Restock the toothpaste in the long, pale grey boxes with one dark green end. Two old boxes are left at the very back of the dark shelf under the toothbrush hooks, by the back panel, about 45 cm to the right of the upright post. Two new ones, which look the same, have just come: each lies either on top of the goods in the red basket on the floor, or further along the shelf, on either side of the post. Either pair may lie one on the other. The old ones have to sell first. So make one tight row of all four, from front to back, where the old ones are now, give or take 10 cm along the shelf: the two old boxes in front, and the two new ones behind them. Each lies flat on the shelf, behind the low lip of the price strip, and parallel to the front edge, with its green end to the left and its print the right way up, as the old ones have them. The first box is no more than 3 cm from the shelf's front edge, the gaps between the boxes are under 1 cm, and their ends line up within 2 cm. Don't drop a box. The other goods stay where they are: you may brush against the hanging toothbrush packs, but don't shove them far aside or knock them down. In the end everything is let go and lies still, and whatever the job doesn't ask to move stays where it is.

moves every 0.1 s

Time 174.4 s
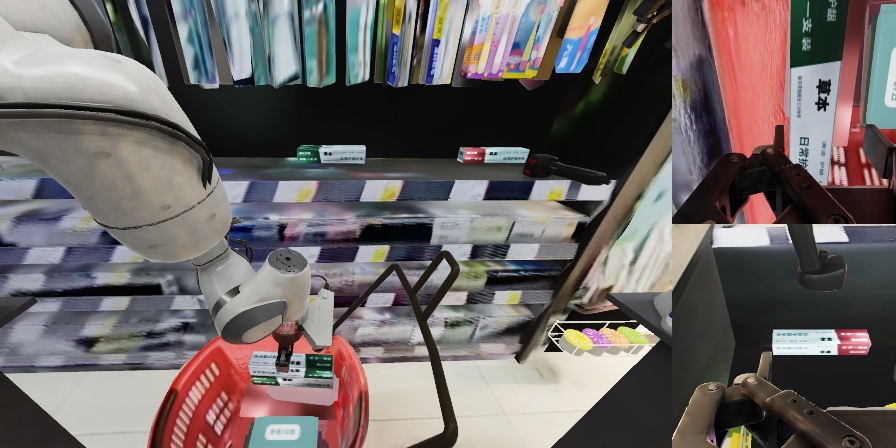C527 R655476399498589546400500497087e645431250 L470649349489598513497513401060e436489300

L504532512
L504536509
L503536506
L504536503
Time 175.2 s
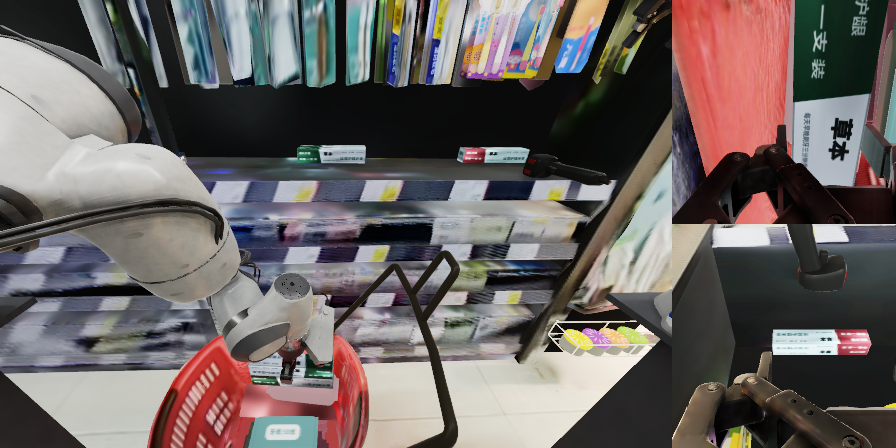C527 R655476399498589546400500497087e645431250 L471665351489598513497513401053e434505302

L504503503499500500460
L503500503499500500460
L502499502499500500462
L501498502499500500464
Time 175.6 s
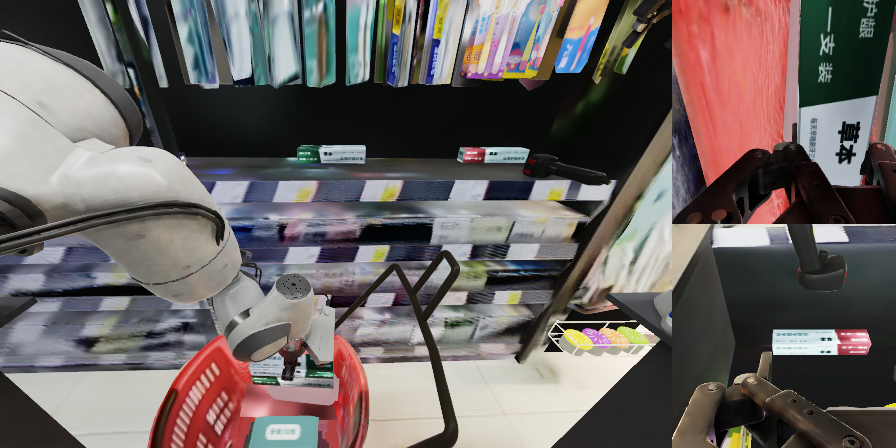C527 R655476399498589546400500497087e645431250 L471665351489598513497513401036e434505303

L501493502499500500464
L501488502499500500465
L501473502
L501459502
L499447501
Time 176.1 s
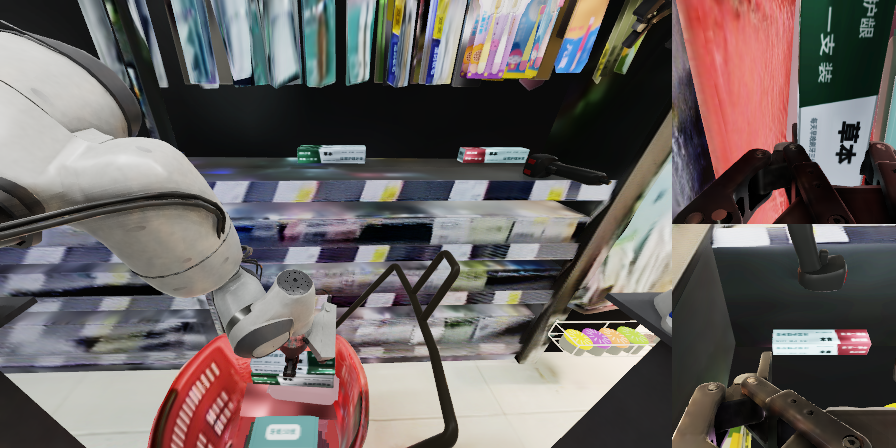C527 R655476399498589546400500497087e645431250 L473661352489599513498513401036e434502303

L496439500
L493444498
L490452496
L489466495499502502490
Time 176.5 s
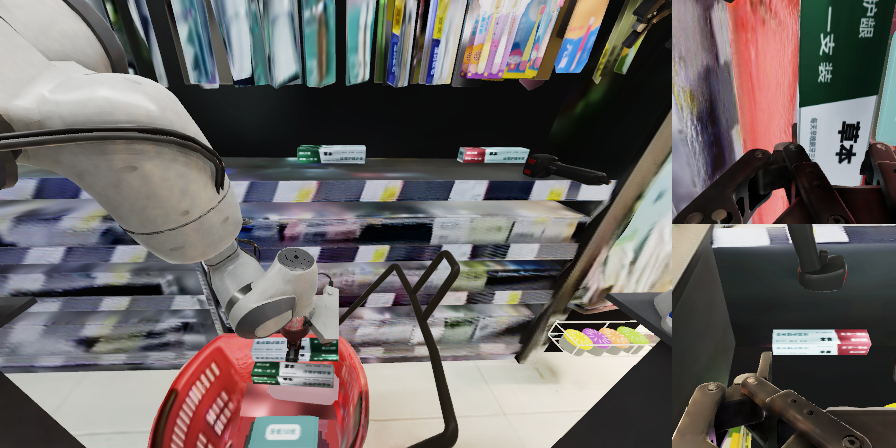C527 R655476399498589546400500497087e645431250 L474650353490599513500513401036e436491302

L488477495500503502490
L489485496500503502490e500479503
L490488497500503502490e500483504
L493489498
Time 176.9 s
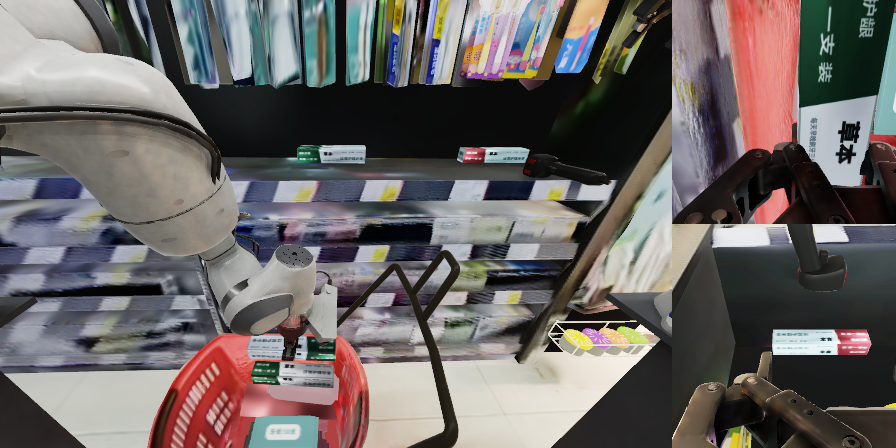C527 R655476399498589546400500497087e645431250 L472648352488598513498513401036e436488302

L496488498
L497489498
L499492498
L499496498
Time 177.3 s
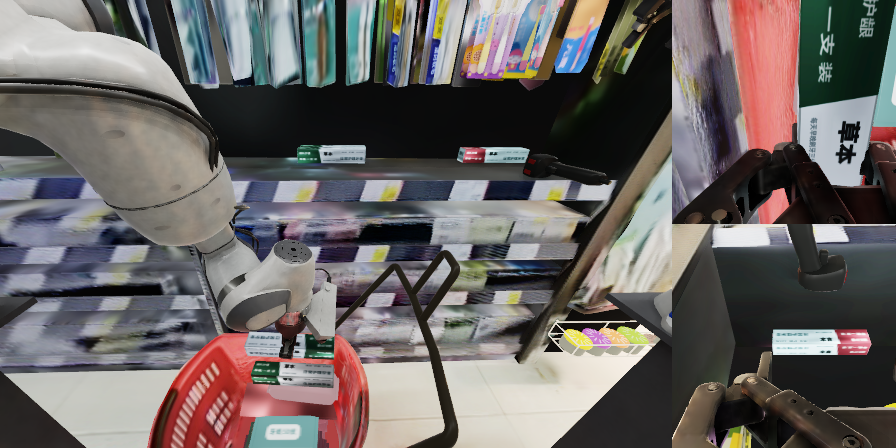C527 R655476399498589546400500497087e645431250 L471645352488598513497513401036e436485302

hold
hold
L501503501
L501503501
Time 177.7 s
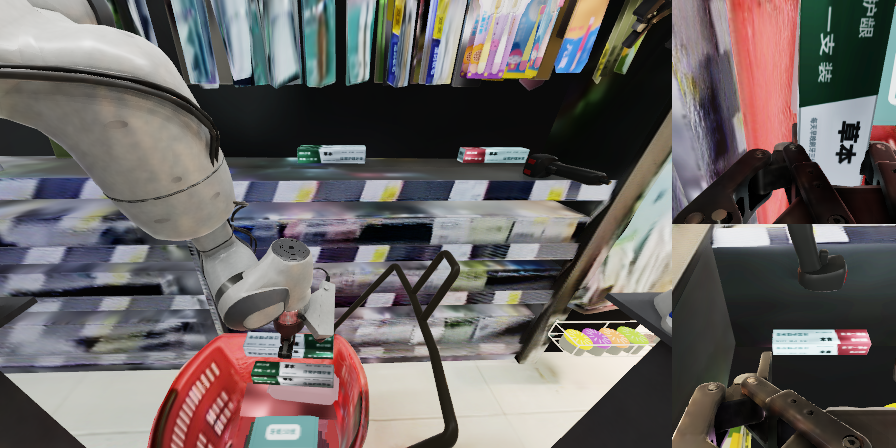C527 R655476399498589546400500497087e645431250 L471644352488599513498512401036e436484303

L502502501
L502502501
L502502501
L502502501
L502502501
L502502501
L502495502
L501488503
L501467506500502500490
L500446509500504500490
L501426510500517503490
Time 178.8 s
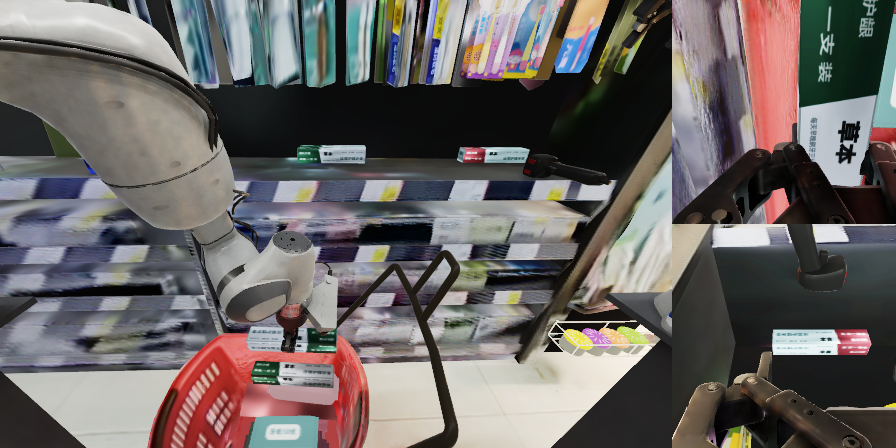C527 R655476399498589546400500497087e645431250 L474638354490599514495513401036e436479303

L500414509501529505490
L498414505501539507490
L495419500501544509490
L493425498500547510490
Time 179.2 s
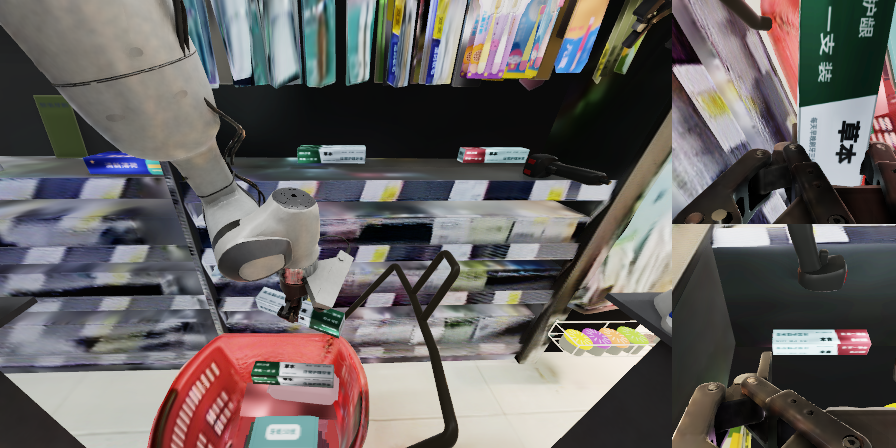C527 R655476399498589546400500497087e645431250 L478616358493598520459516410036e432462302

L493429499501548510490
L494430500501548510490
L496430502501548510490
L497430502501548510490
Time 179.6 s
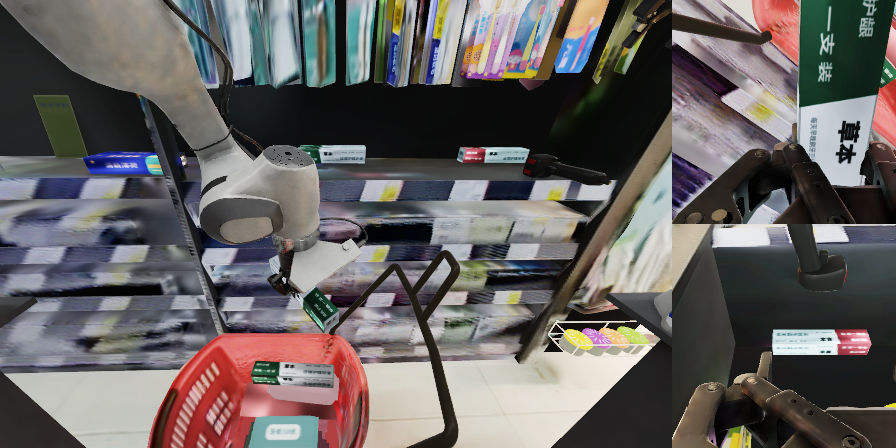C527 R655476399498589546400500497087e645431250 L481598360496597526421512440036e426447301

L498430502501548509490
L497430502500548509490
L497431501500548510490
L497431501500548510490
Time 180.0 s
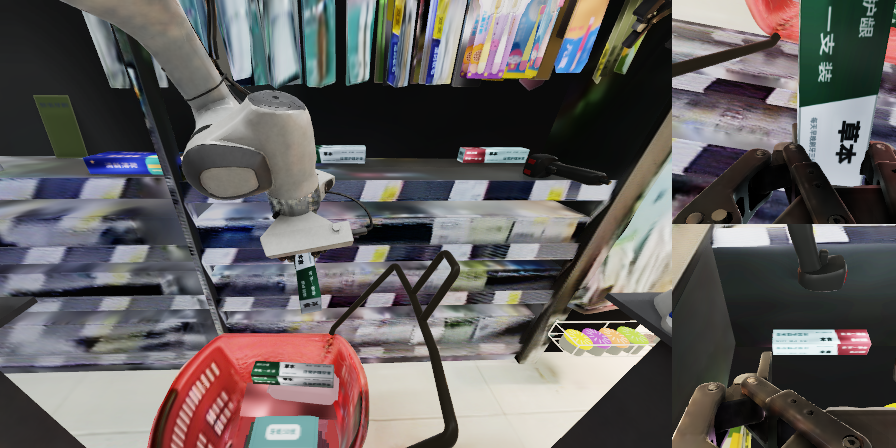C527 R655476399498589546400500497087e645431250 L484580362502596529401507485036e418434302

L497431502500548510490
L497432504500548511490
L498432506500548511490
L500434510499548511490
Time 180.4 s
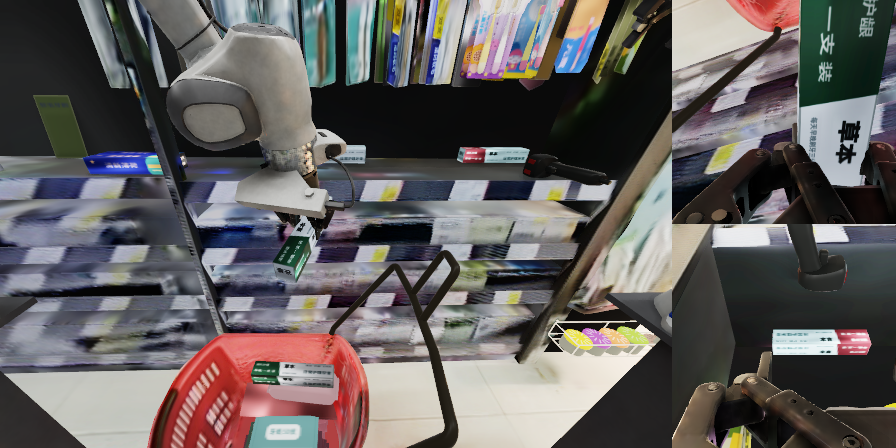C527 R655476399498589546400500497087e645431250 L487562364508595529406498533036e407423307

L502436513499548511490
L505439523500549511490
L509442532500549511490
L515447543501549511490
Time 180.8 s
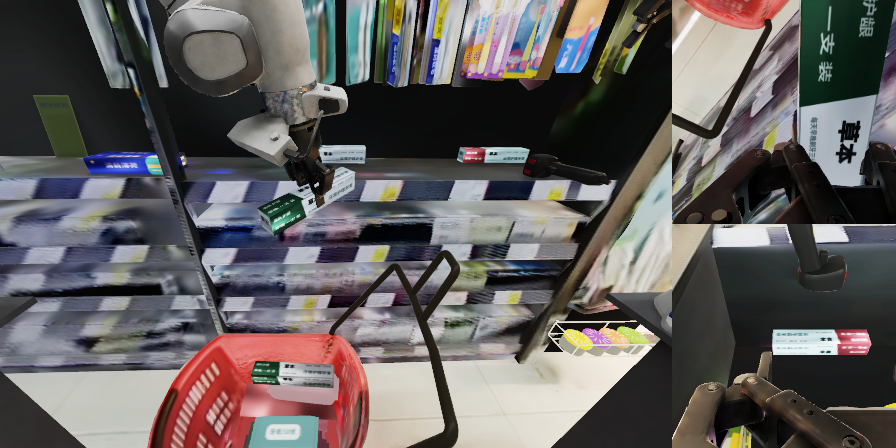C527 R655476399498589546400500497087e645431250 L490545372513596526433489574036e397417314

L520452551500548511490
L524462555499547511490
L527472557499547511490
L526490558498540509490
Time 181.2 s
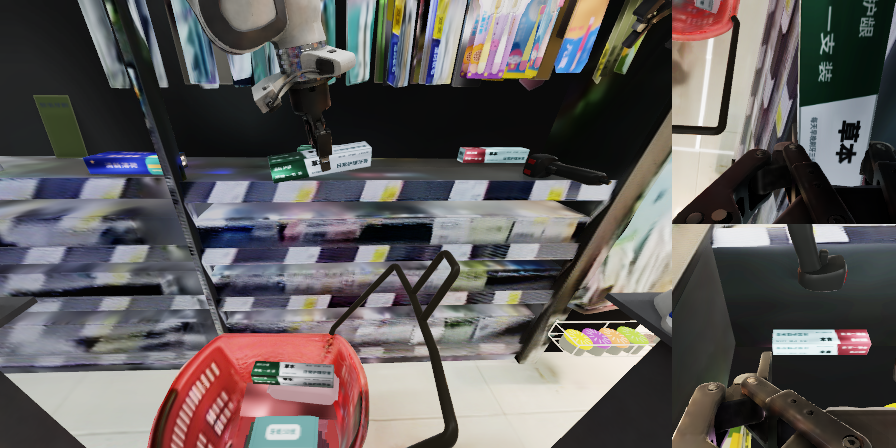C527 R655476399498589546400500497087e645431250 L495531390515596522474483595036e395417322

L526507559498533508490
L520517557497521506490
L516521556497513504490
L513523542496507503490
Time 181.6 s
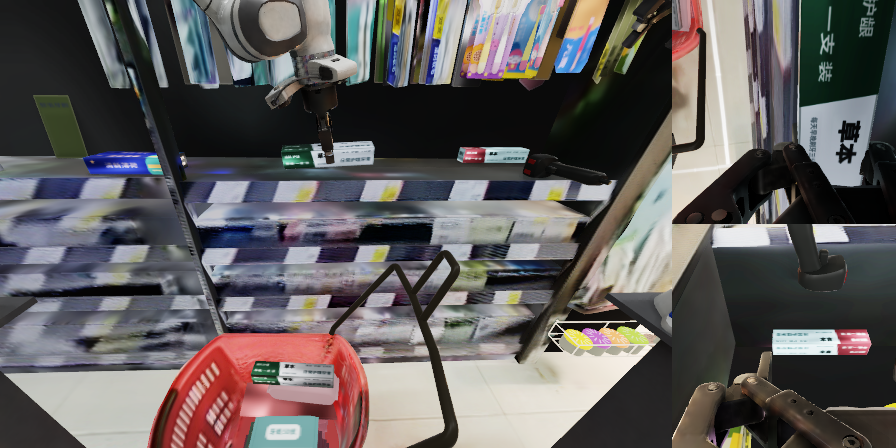C527 R655476399498589546400500497087e645431250 L497533409514597520494481598036e400424331

L512524529496505502490
L511524513496504502490
L510523503496503501490
L509516497496503501490
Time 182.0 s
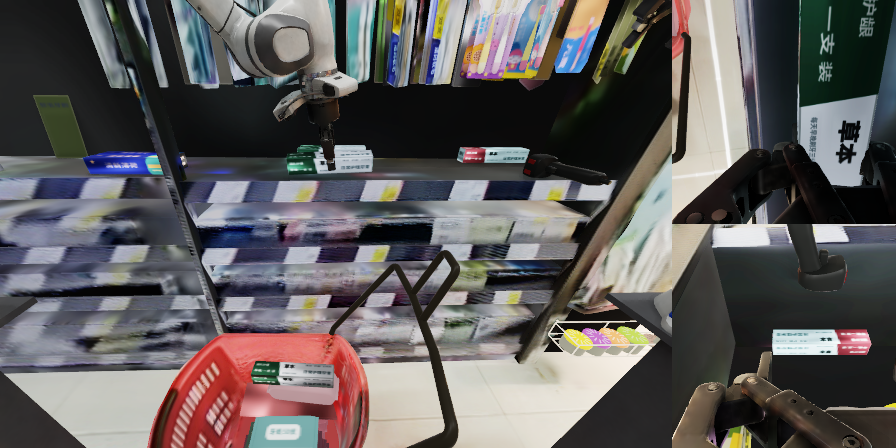C527 R655476399498589546400500497087e645431250 L498540415513597519496481598036e404430335

L508509496496503500490
L507504497497503500490
L506501498497502500490
L505501498497502500490
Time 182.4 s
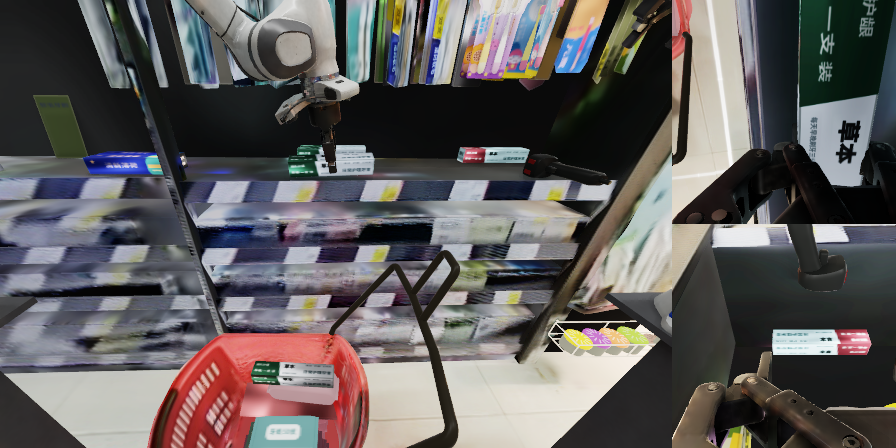C527 R655476399498589546400500497087e645431250 L499541415514597519496482598036e405431336

L505502498497502500490
L503503497497502501490
L502503498
L501502498
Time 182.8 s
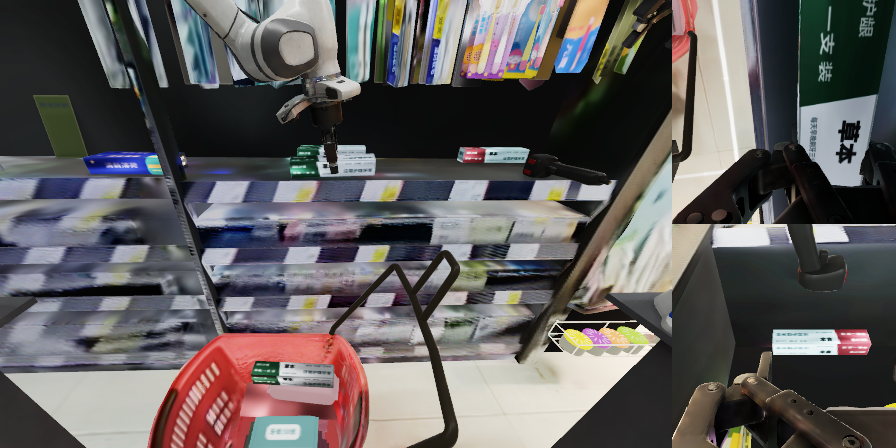C527 R655476399498589546400500497087e645431250 L500541415514598516498484599036e405432336

hold
hold
hold
hold
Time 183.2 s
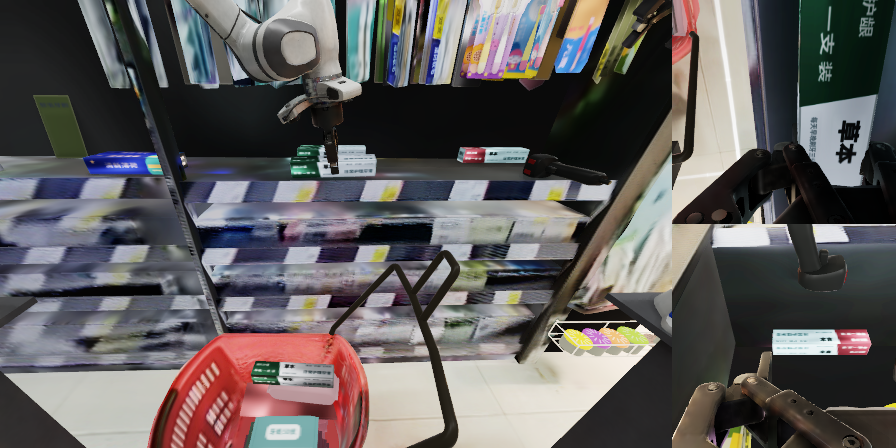C527 R655476399498589546400500497087e645431250 L500542415513598516498484599036e405432337

hold
L499500500500500500521
L499501500500500500521
L499502500500500500521
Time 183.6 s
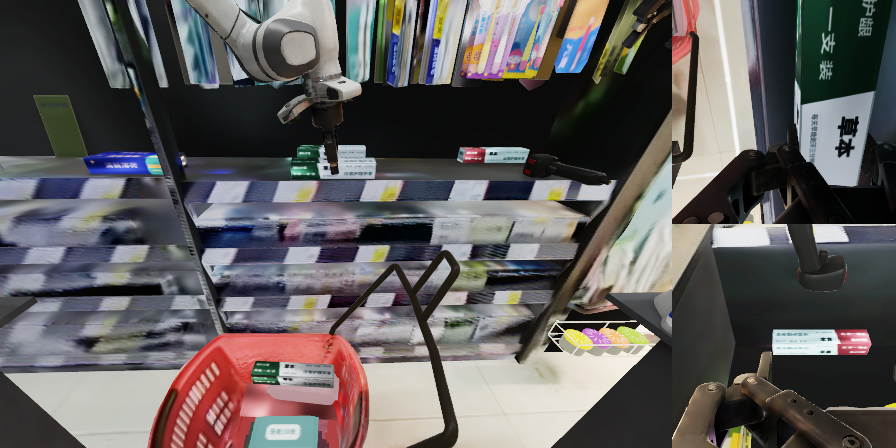C527 R655476399498589546400500497087e645431250 L500542415513598516498484599048e405432337

L499503499500500500513
L499503499
L499503499
L499495499
L499487499
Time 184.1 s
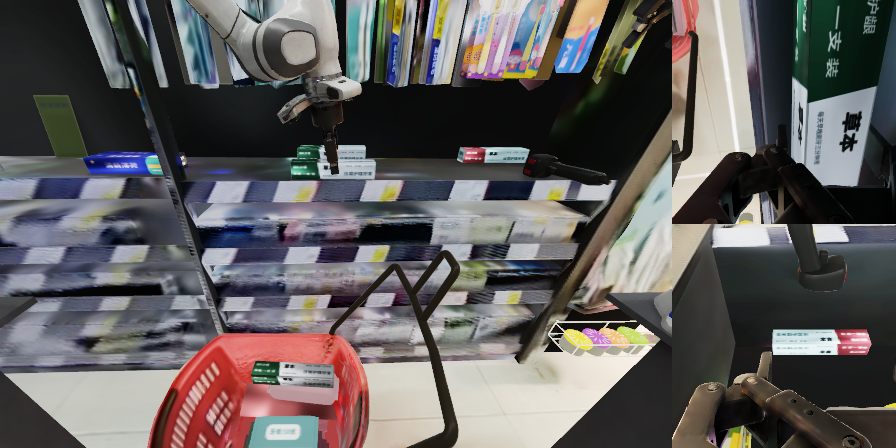C527 R655476399498589546400500497087e645431250 L501541415514598516498484599057e405432336

L498470498
L497455497
L493454477
L489460458
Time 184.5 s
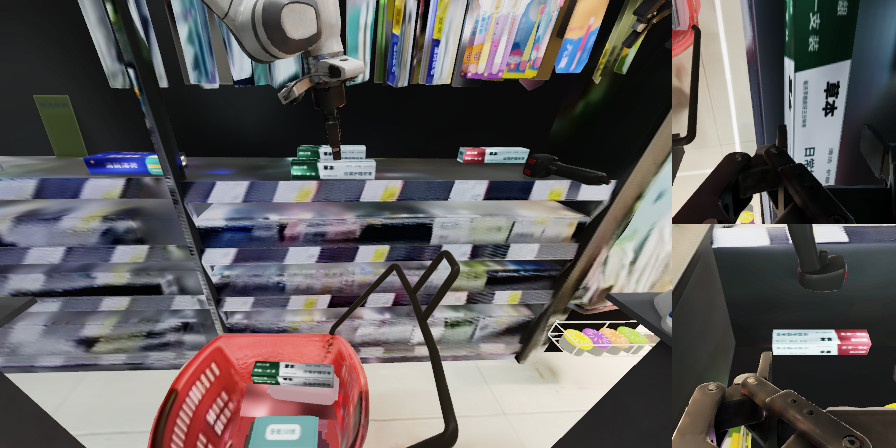C527 R655476399498589546400500497087e645431250 L502530414515598515499485599057e403428334

L483478430
L476494409501499503500
L467520405502498504500
L460539410503498503500
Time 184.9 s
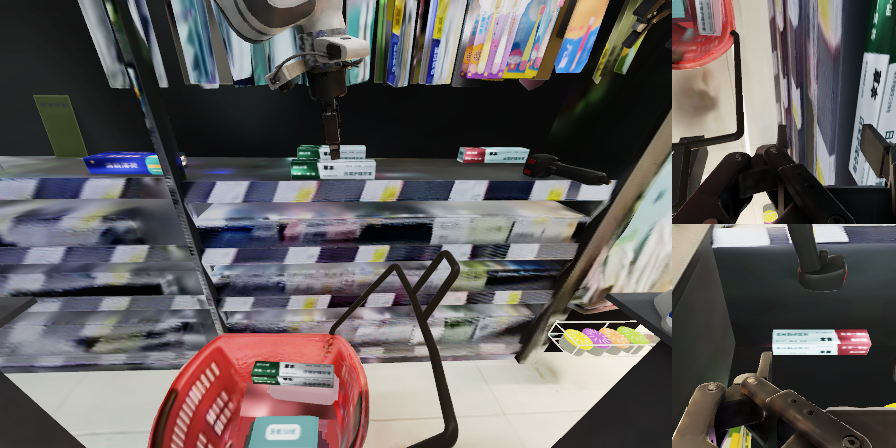C527 R655476399498589546400500497087e645431250 L500529391512598514501486599057e398421325

L455557422503498503500
L451568433503498503500
L452576445503498503500
L456579453503498503500
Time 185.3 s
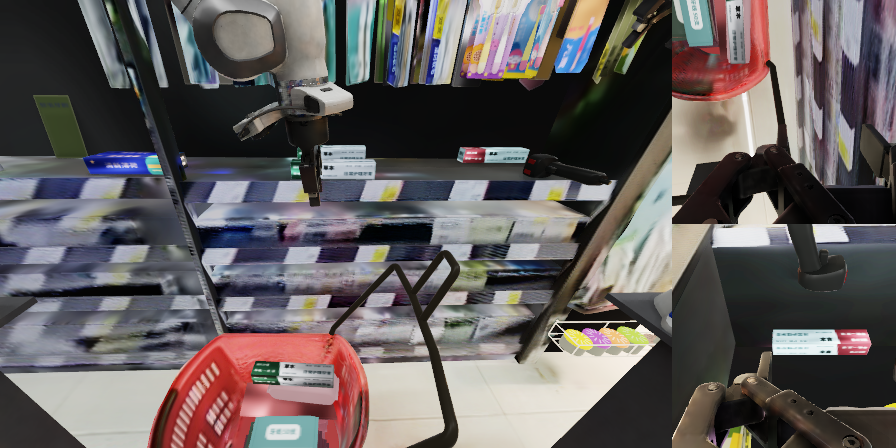C527 R655476399498589546400500497087e645431250 L489549370506599514501486599057e398419320

L461584464503499503500
L466590473503499503500
L469594480503499504500e543537506
L471597483503499504500e548546505
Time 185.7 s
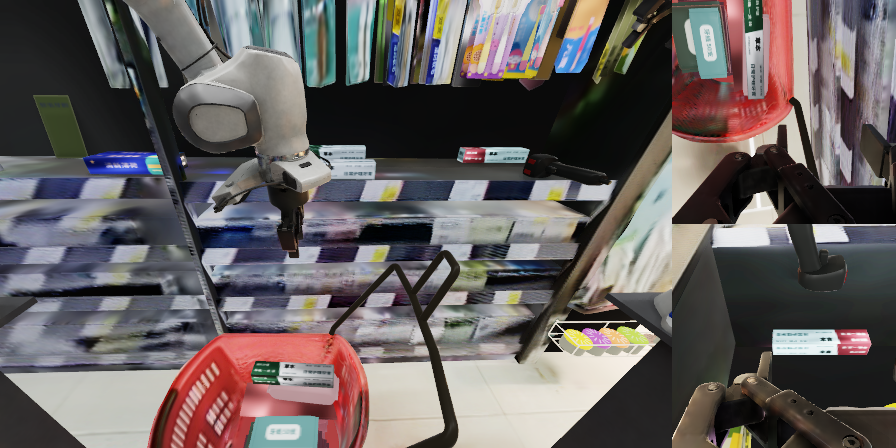C527 R655476399498589546400500497087e645431250 L479575361500599515502485599057e407426321

L475598485503499504500
L478598485503499503500
L485592487504500502500
L492586489504500501500
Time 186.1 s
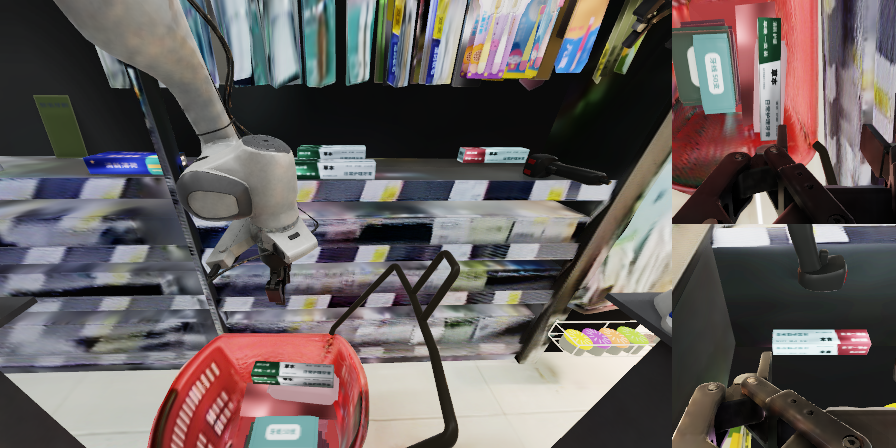C527 R655476399498589546400500497087e645431250 L470603355494599514503486599057e420442322

L497580491504500500500
L501577493504500499500
L503576494504500498500
L505576495503500498500
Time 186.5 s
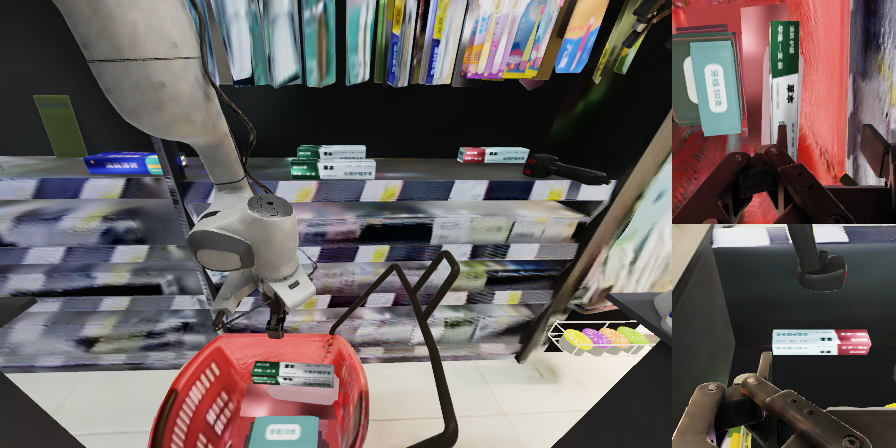C527 R655476399498589546400500497087e645431250 L468625352492599515503485599057e429460321

L505575495503500498500
L506575495503500497500
L507562495503500497500
L507550495503500496500
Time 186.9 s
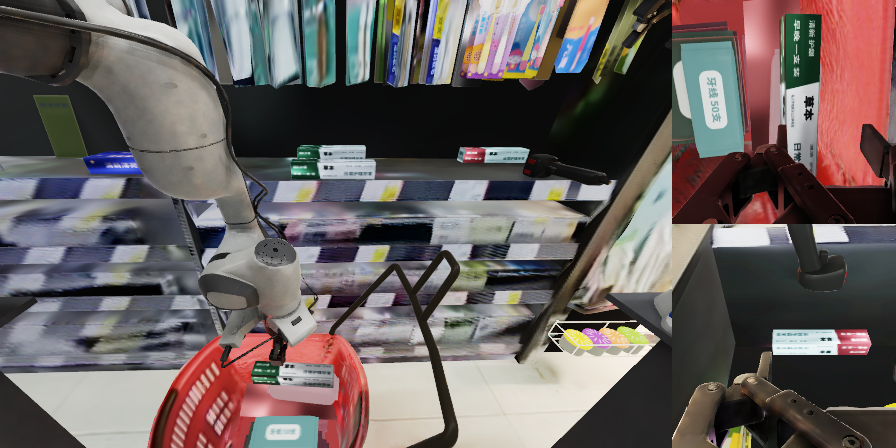C527 R655476399498589546400500497087e645431250 L468644350491598516504485599057e434478320

L507530498502500496500
L507515500502499496500
L506505502502499497500
L504500502502499497500
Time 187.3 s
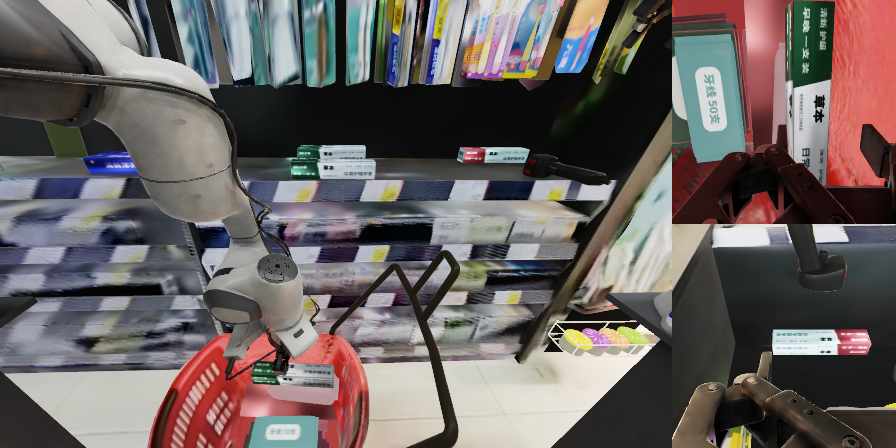C527 R655476399498589546400500497087e645431250 L470650349493598516504484599057e434485320

L502499501502499498500
hold
hold
hold
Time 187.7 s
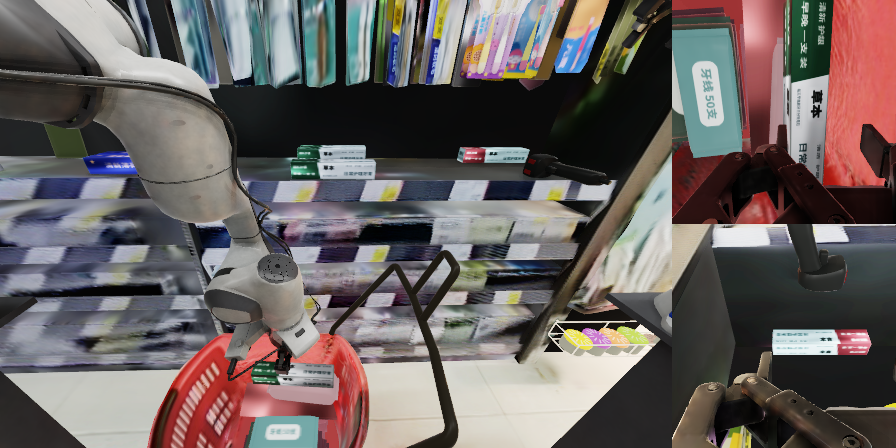C527 R655476399498589546400500497087e645431250 L470650349494598517503483599057e434485319

L497500499
L497500499
L497499500
L498499500
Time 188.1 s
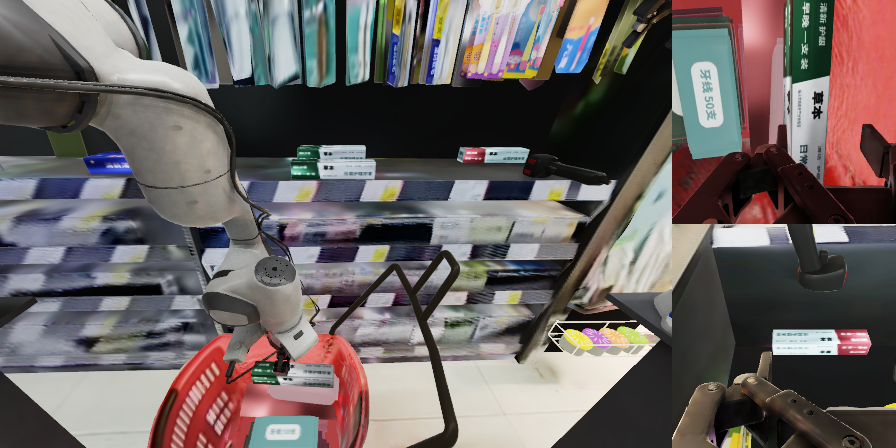C527 R655476399498589546400500497087e645431250 L470650349494598518503482598057e435486318

L499499500
L499498500
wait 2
L501504501
L502509501
L505522504
L507534506
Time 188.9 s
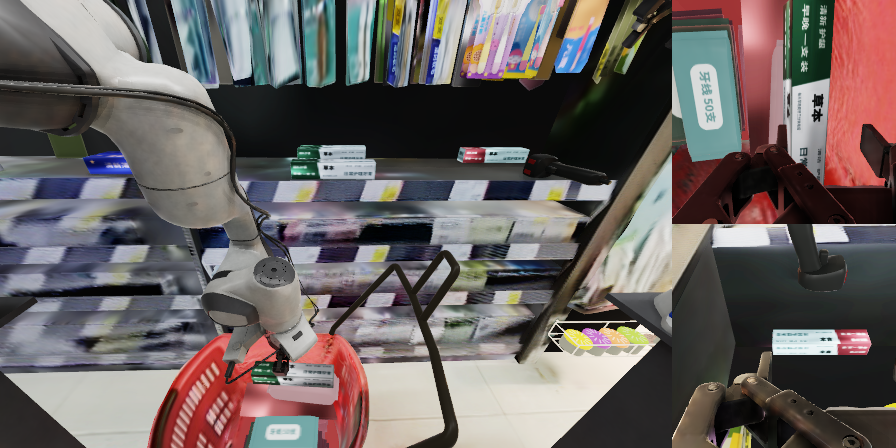C527 R655476399498589546400500497087e645431250 L470652349494598518503482598057e434488318

L509544507
L509549507
L508549506
L507546504
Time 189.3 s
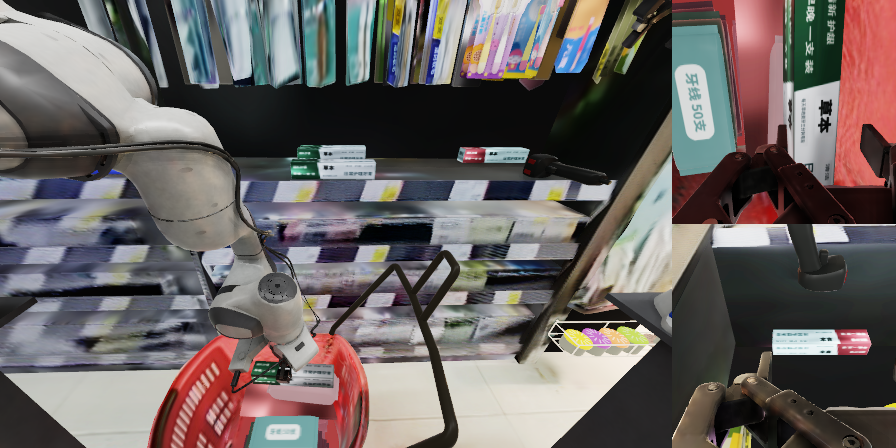C527 R655476399498589546400500497087e645431250 L470662351495598519504481598057e433498319

L507543503
L507541501
L507537500
L506533500
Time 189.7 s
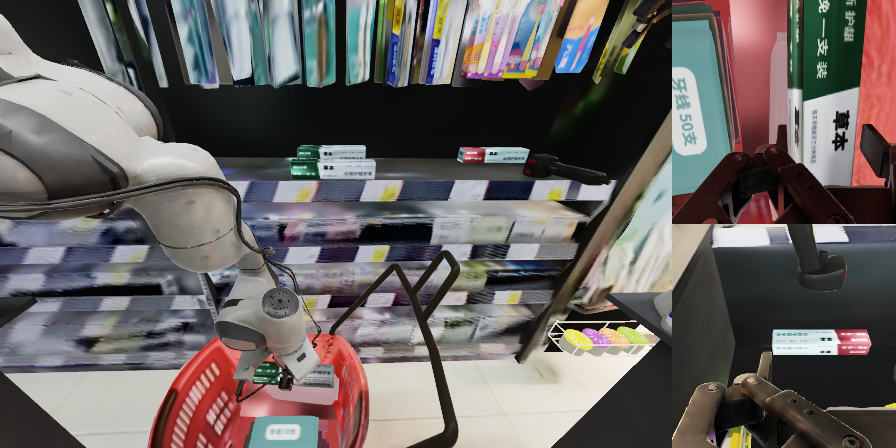C527 R655476399498589546400500497087e645431250 L471671351495598519504481598057e431507319

L506524500498498500460
L505516500498498500460
L504510500498498501460
L504506499498498501460
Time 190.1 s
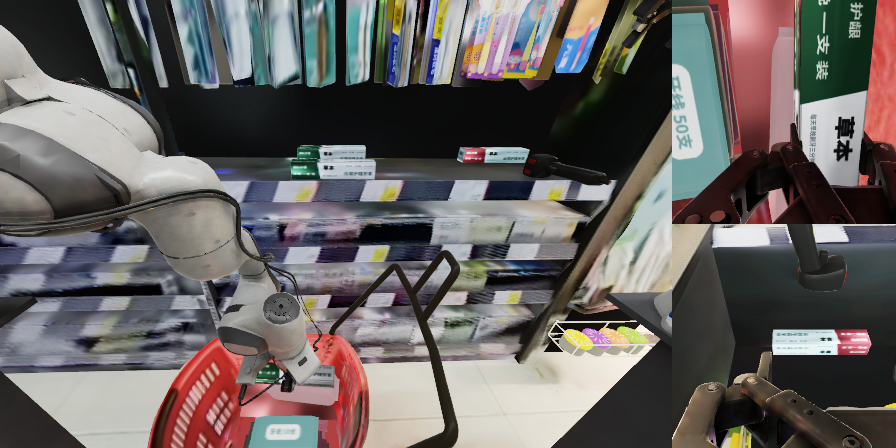C527 R655476399498589546400500497087e645431250 L472674352496598519504481598038e430511320

L502505499498498501462
L501505499498498502463
L501500499498498502463
L501495499498498502490
L501480499498498502490
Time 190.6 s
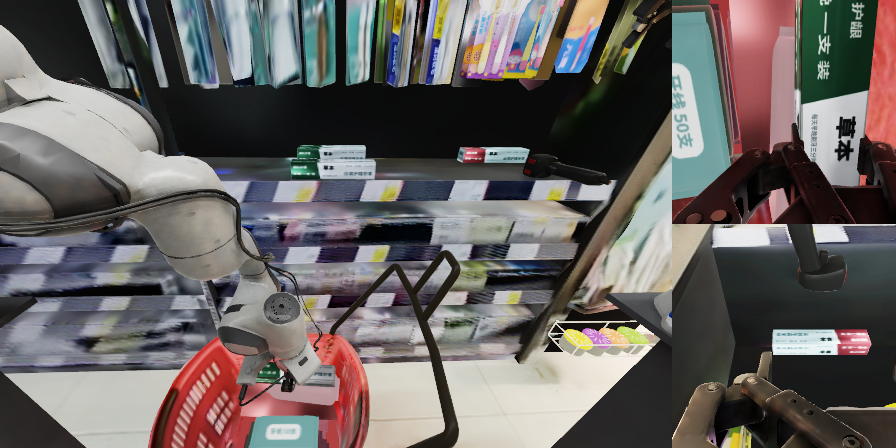C527 R655476399498589546400500497087e645431250 L472674352496598519504481598037e430510320

L501466499498498502490
L499453499498498502490
L498445498
L496450496
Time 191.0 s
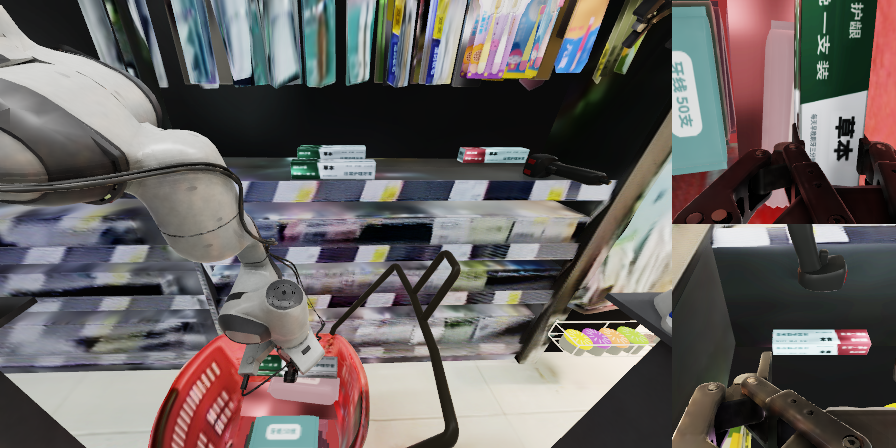C527 R655476399498589546400500497087e645431250 L474665353496598519502481598036e432502320

L494458495
L492471493
L492483493
L494490493
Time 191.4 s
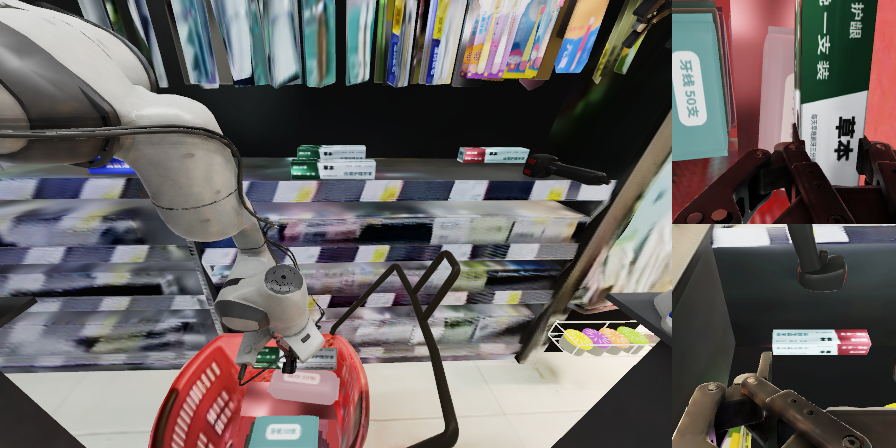C527 R655476399498589546400500497087e645431250 L473657353495598519501481598036e434494320

L496494494
L499494495
L500494496
L501494497
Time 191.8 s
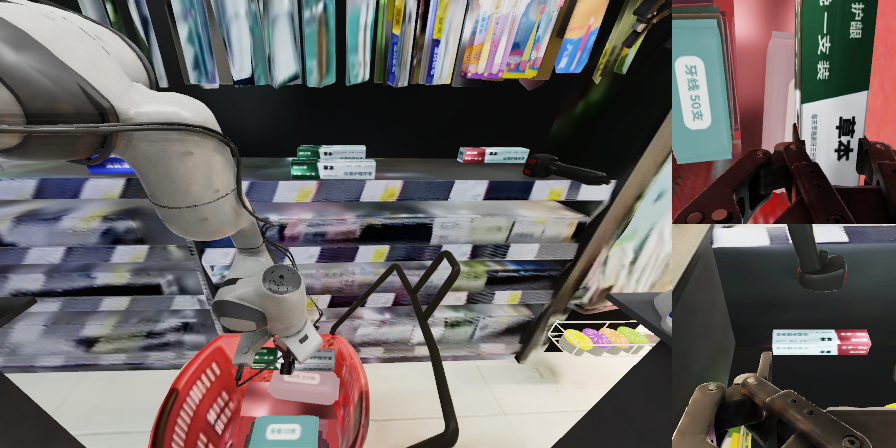C527 R655476399498589546400500497087e645431250 L472657352494598518502482598035e434493320

L501495498
L500497499
hold
hold
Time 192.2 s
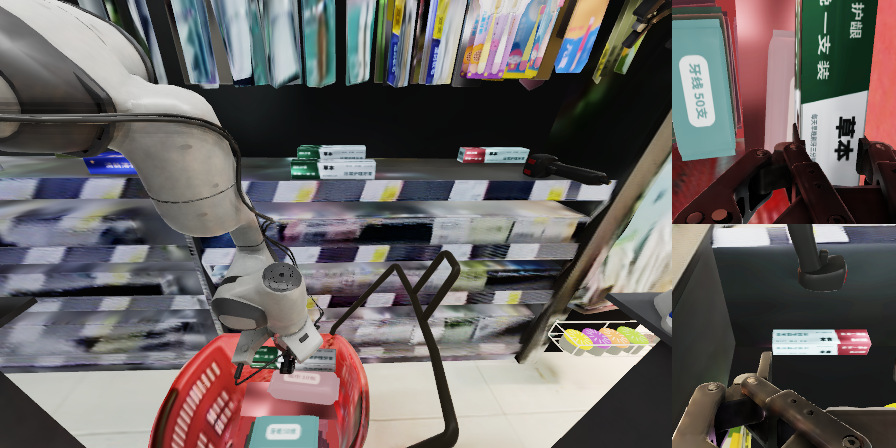C527 R655476399498589546400500497087e645431250 L472656351494598518503482598035e434491320

L499502501
L499502501
hold
hold
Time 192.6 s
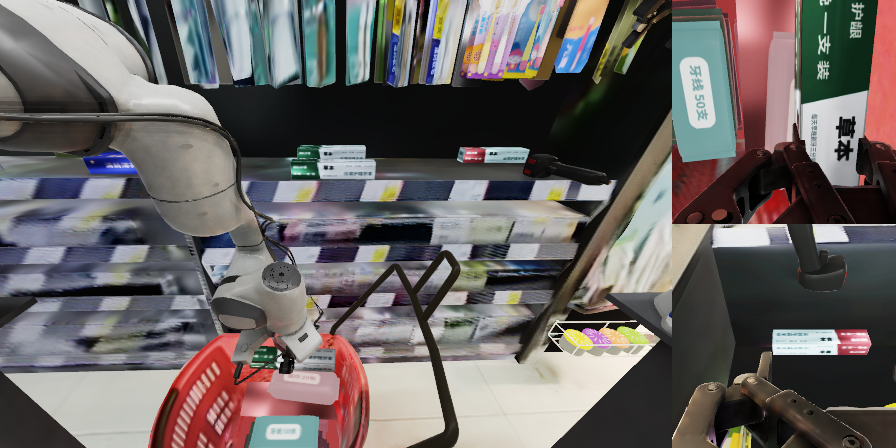C527 R655476399498589546400500497087e645431250 L472656351494598517503483598035e434491320

hold
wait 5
L501493501
L501485502
L501463504
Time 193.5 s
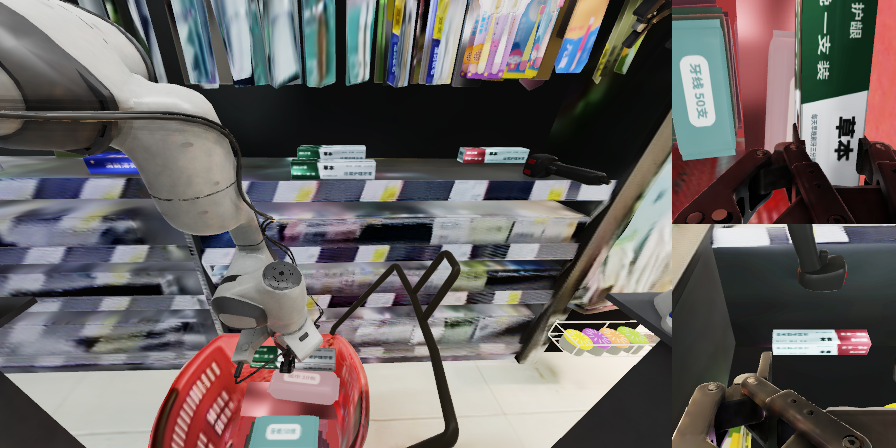C527 R655476399498589546400500497087e645431250 L473655351495598517503483598035e434489321

L499441506
L498418508
L496401510
L496391512
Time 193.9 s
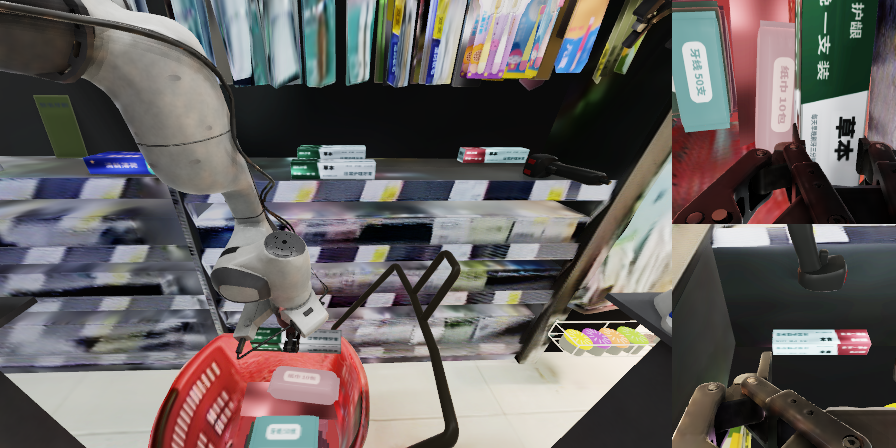C527 R655476399498589546400500497087e645431250 L476636354496598518503483598035e432474322

L496388512
L497389512499499502490
L499392510498498501490
L501394509497498501490
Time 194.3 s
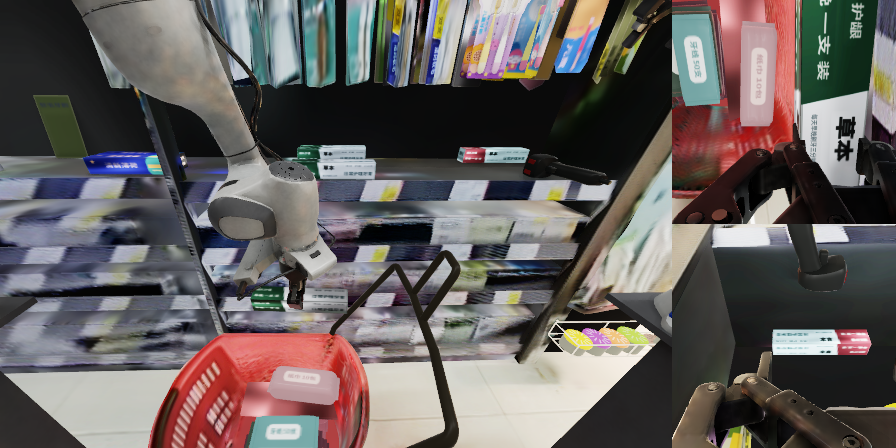C527 R655476399498589546400500497087e645431250 L480605360494598518502482598035e424448323

L503396508497498500490
L504398508
L505399507
L508402509497498500490
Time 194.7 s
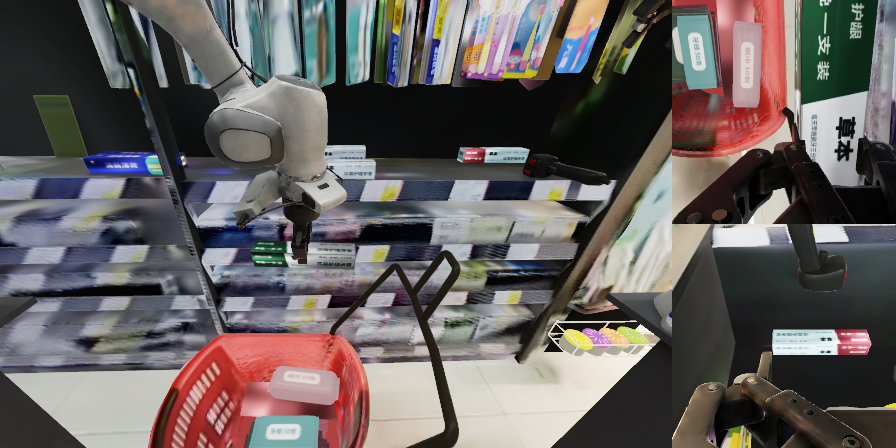C527 R655476399498589546400500497087e645431250 L483575365494598517502483599035e410430323

L511405512497498500490
L516418521496498499490
L521431530497498499490
L527449540497498499490
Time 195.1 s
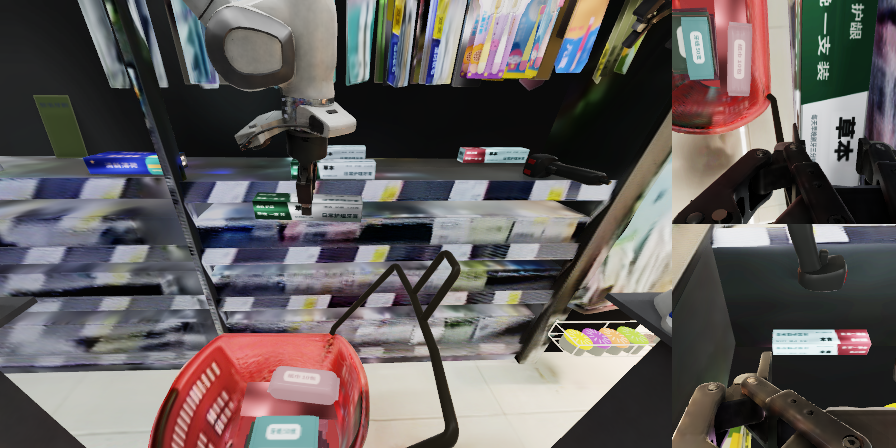C527 R655476399498589546400500497087e645431250 L486550373493599516501484599035e400421322

L531462546497498499490
L535473550496498499490
L539480552496498499490
L537489543497498499490
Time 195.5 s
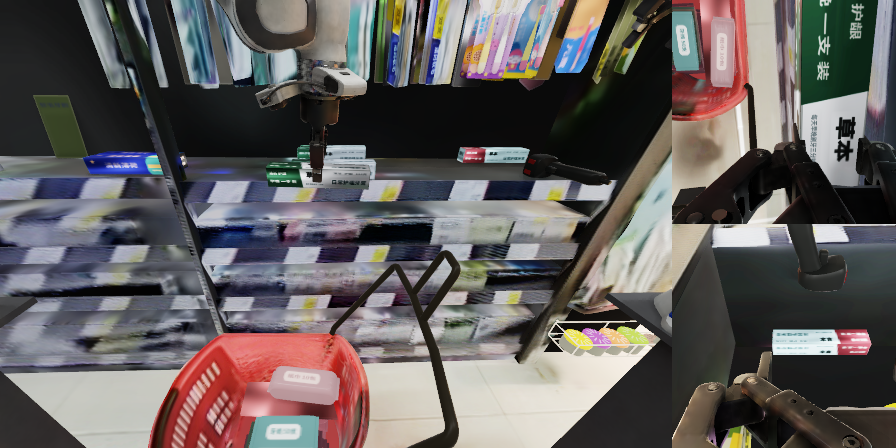C527 R655476399498589546400500497087e645431250 L491538389493599514500486599035e400423326

L534496533497498499490
L528503517e518522517
L522505507
L518506501
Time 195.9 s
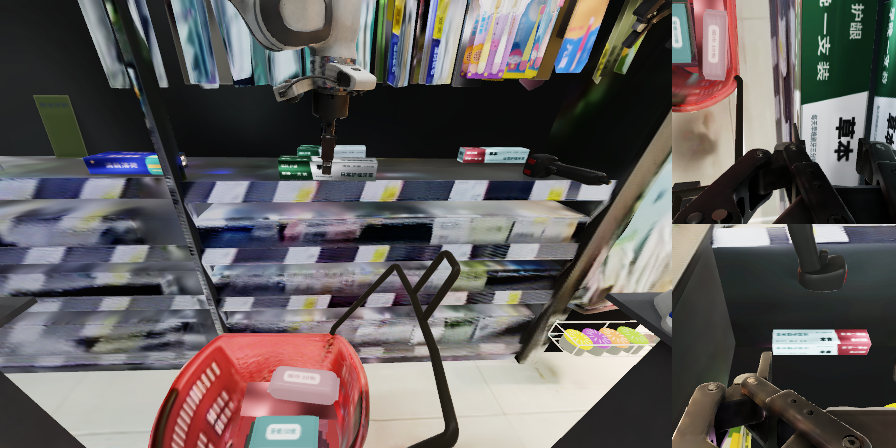C527 R655476399498589546400500497087e645431250 L496536395493599512499487599035e404427330

L514504501
L512503500
L511503500
L509503500
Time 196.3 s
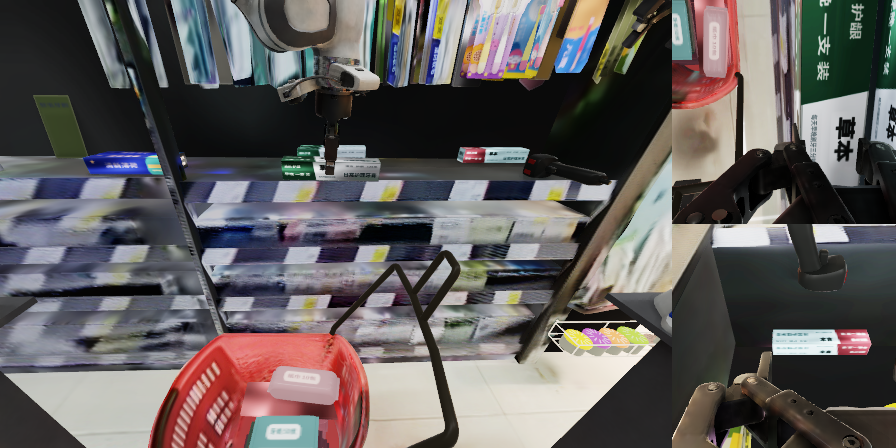C527 R655476399498589546400500497087e645431250 L497537395493599512499488599035e405428331

L507503500
L504503500
L502501499
hold
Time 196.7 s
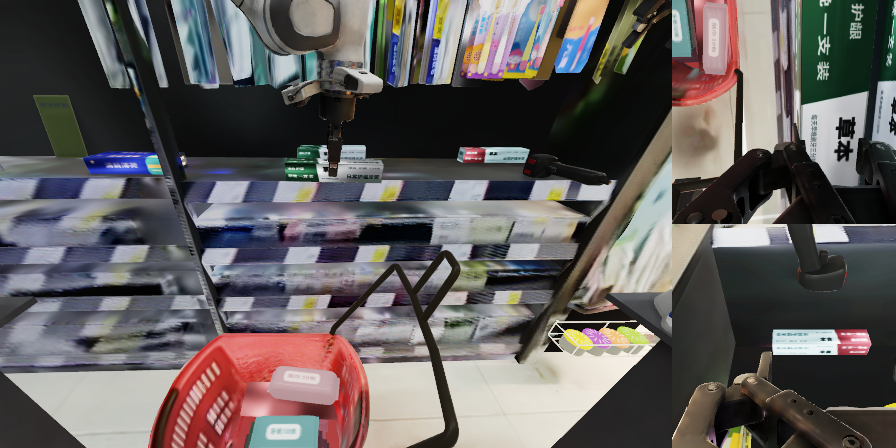C527 R655476399498589546400500497087e645431250 L499538395493599512499488599035e406430332

L499499498
L499499499
L498499499
L498499499
L498499499
L498499499
L498499499
L498499499
L498500505
L498502511
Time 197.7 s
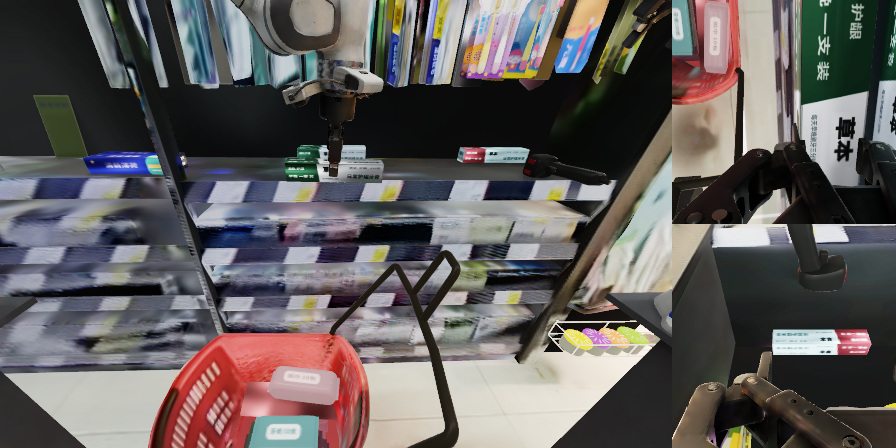C527 R655476399498589546400500497087e645431250 L499538395494599511498488599035e406430332

L498502520
L499502528
L500503534
L502504538
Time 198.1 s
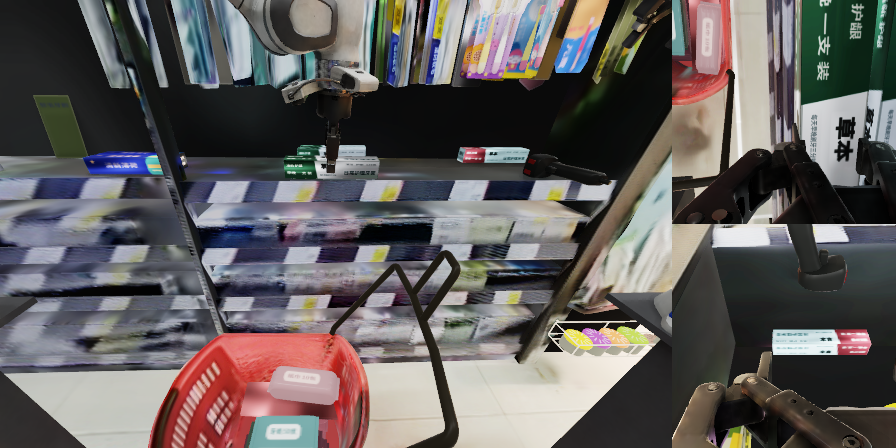C527 R655476399498589546400500497087e645431250 L497537401493599512496488599035e406431334

L504506538
L506507537500503500490
R495502500500501501460 L506511527500503500490
R489504499500502501460 L506516518500503500490
